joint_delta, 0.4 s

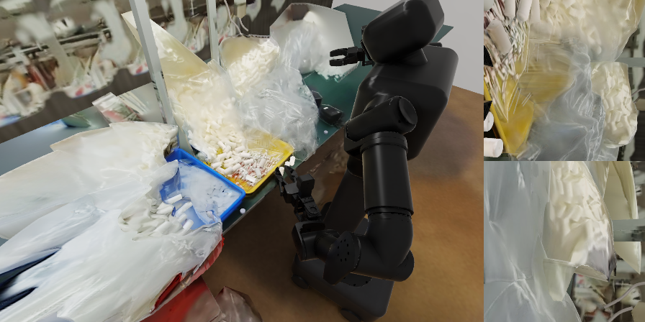R joints 8 -11 -57 -138 -2 54 76, 370 -449 219, 90 34 -27, 35 -94 0, 94. L joints 50 60 -18 -111 20 -45 8, 243 188 38, 79 -61 -7, -61 -79 0, 29. Camera -10 805 765, 41 -56 -72, -81 -59 0

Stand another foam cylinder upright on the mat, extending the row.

L892665873298586648568502
